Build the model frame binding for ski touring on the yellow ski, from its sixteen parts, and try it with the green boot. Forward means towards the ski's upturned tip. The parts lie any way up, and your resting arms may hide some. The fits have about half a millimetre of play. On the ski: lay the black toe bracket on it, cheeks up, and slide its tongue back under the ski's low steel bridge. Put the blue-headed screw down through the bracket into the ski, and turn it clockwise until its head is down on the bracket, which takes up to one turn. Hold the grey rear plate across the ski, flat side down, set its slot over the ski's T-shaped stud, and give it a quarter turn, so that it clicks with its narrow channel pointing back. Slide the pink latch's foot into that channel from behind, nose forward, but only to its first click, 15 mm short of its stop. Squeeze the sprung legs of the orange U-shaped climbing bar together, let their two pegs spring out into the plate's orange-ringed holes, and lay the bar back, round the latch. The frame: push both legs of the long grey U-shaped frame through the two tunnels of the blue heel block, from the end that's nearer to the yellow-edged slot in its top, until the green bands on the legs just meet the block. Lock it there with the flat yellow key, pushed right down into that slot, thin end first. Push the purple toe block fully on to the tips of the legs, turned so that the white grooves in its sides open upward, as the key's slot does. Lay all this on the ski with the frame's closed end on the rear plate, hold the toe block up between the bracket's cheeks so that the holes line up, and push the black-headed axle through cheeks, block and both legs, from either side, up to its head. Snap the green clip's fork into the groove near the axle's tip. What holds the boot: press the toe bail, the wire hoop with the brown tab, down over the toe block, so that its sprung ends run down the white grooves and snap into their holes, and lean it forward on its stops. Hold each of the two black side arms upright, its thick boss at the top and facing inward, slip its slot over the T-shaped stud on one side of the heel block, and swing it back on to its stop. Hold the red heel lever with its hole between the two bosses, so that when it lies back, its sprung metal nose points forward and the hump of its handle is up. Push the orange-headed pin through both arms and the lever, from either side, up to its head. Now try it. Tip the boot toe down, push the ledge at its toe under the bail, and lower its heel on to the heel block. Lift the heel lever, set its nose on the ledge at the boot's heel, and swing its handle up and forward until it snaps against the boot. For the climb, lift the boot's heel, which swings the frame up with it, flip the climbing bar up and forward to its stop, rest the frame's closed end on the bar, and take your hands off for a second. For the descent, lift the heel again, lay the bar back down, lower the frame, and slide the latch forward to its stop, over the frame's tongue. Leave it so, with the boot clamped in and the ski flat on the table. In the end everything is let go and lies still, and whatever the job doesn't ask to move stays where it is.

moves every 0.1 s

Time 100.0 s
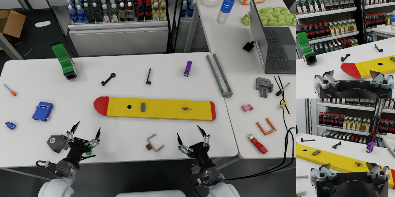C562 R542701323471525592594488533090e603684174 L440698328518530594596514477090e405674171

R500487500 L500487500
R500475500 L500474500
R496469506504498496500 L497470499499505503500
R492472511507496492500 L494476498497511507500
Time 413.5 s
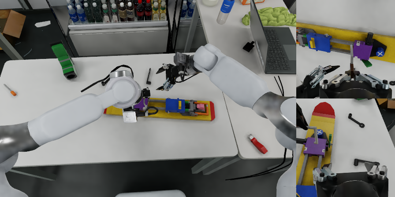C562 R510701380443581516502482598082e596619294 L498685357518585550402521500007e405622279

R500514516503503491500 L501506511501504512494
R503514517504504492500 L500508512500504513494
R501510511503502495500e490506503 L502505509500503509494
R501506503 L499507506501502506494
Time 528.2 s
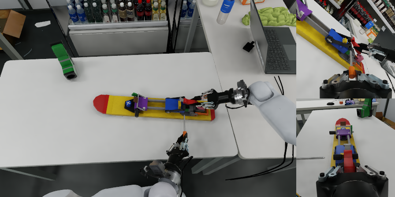C562 R549706355413548507509501600022e629638269 L541705319541536584571430495015e424688244

R500515490498498498490
R500515490498498498490
R500515490497499498490
R499515490497499498490
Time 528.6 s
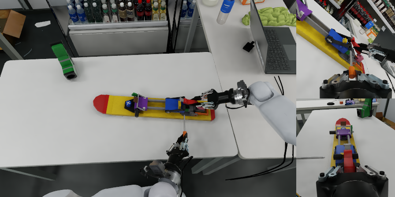C562 R549706355413548507509501600022e629637269 L541705319541536584571430495015e424688244

R500515491497499498490
R500515491497499498490
R499515490497499498490
R499515490497499498490
R500511491497498494490
R500506492497498490490
R499502493498498488490
R498500493498498489490
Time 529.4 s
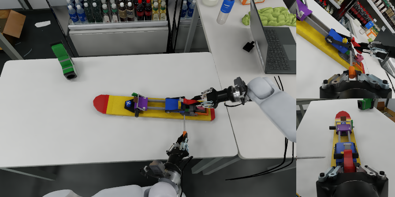C562 R549705354419559506509501600022e631633269 L541705319541536584571430495015e424688244

R498497495498498490490
R498494497499499490490
R497495498500499494490
R497496499
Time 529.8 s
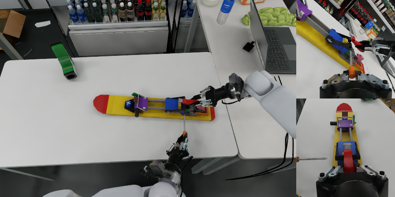C562 R549703353426567505507501600022e631629270 L541705319541536584571430495015e424688244

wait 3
R500504500
R500507500
R501509500
R501509500
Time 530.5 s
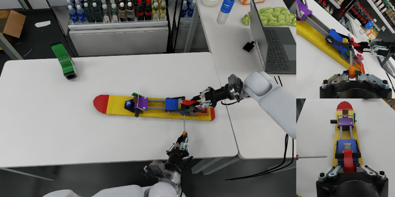C562 R549706353426567504507501600022e631630270 L541705319541536584571430495015e424688244

R501509501
R500509501
R500506500
R500503500
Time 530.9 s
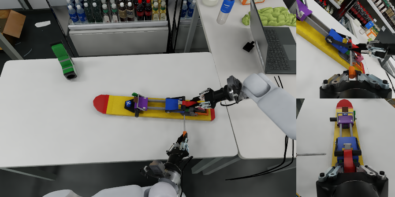C562 R549708353426568504507501600022e630631270 L541705319541536584571430495015e424688244

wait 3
R500502500
R501502500
hold
hold
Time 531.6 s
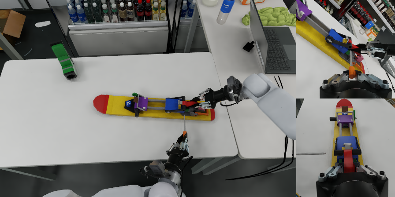C562 R549708353426568504507501600022e630631270 L541705319541536584571430495015e424688244

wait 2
L500500506
L500500511
L499500512
L500499509
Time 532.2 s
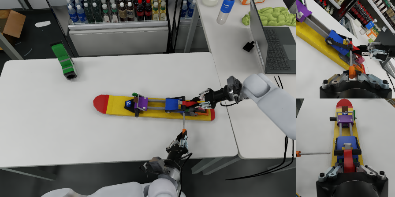C562 R549708353426568504507501600022e630631270 L541706322541536584571430496015e424688245

L500499508e502502496
L500499507e502503496
L500501505
L501500504
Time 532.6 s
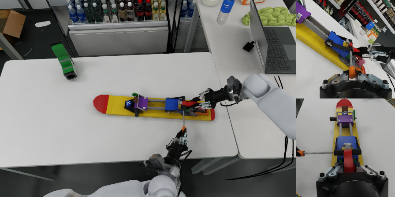C562 R549708353426568504507501600022e630631270 L541706324541536584571430496015e425688244

L501500505
L500499506
L500499505
L500499503
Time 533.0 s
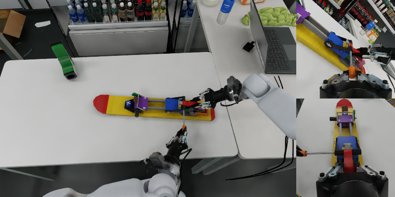C562 R549708353426568504507501600022e630631270 L541706326541536584571430495015e425688245

L500499502
hold
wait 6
L501501504
L501501509
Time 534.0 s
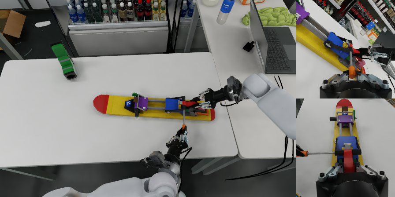C562 R549708353426568504507501600022e630631270 L542706327541536584571429496015e426688245

L501500512
L500500512
L500500512
L500500511
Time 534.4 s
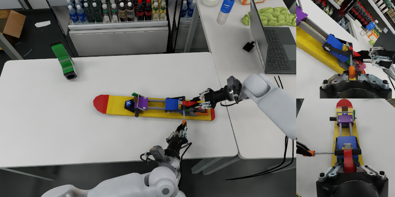C562 R549708353426567504507501600022e630631270 L542706332541536584571429496015e426687247

L501500511
L500499513
L500500513
L500500512
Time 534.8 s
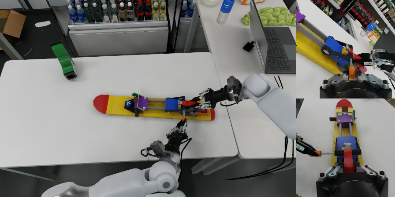C562 R549708354426567504507501600022e630631270 L542706336541536584571429496015e427687249

L500500512
L500499512
L500500512
L500500512
